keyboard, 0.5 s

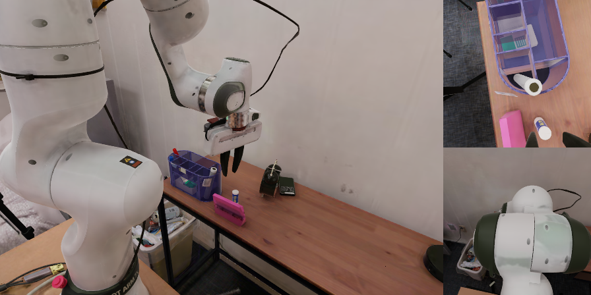R 26 472 715, -9 100 2, 77 5 64, 33. Camera 616, 0 48 88, 100 0 0

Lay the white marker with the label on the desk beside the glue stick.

> a32 r28 w27 k15 q3 l8
